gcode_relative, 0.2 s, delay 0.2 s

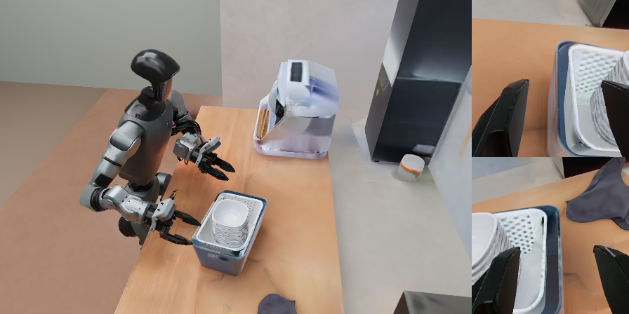R 277 -330 163, 95 3 -30, -3 -98 -21, 50. L 298 -77 163, 94 -16 -30, -10 -98 20, 50. Camera 556 -893 900, -22 76 -61, 96 28 0

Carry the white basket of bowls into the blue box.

T1 G91 G1 X0.0 Y0.0 Z0.0 A0.0 B0.0 C0.0 S49.5
T2 G91 G1 X0.6 Y1.2 Z-0.2 A0.0 B0.3 C0.6 S50.3
